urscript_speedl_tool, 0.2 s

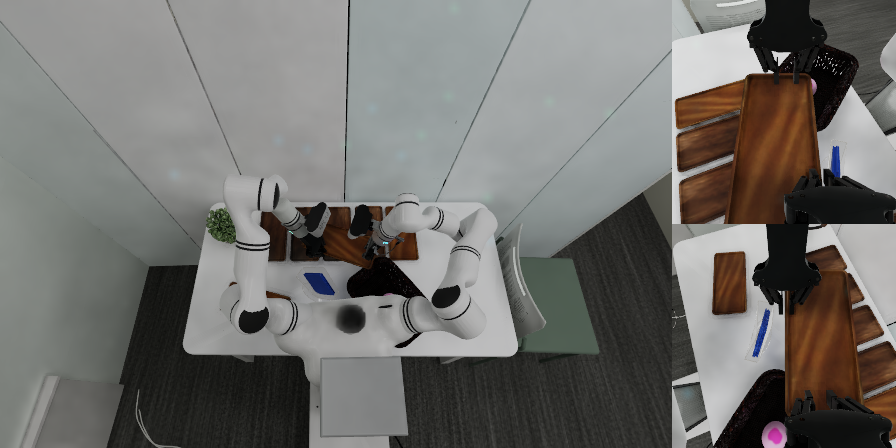R 83 1048 443, -25 97 8, 32 0 95, 17. L -62 1073 452, 40 90 -15, -34 0 -94, 6. Camera 1305, -1 89 46, 100 2 0

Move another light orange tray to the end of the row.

speedl(in_tool([0.000, 0.000, 0.000, 0.00, 0.00, 0.00]), a=5) # right
rq_move(183) # right
speedl(in_tool([0.066, -0.074, 0.036, 0.00, -0.04, -0.07]), a=5) # left
rq_move(255) # left
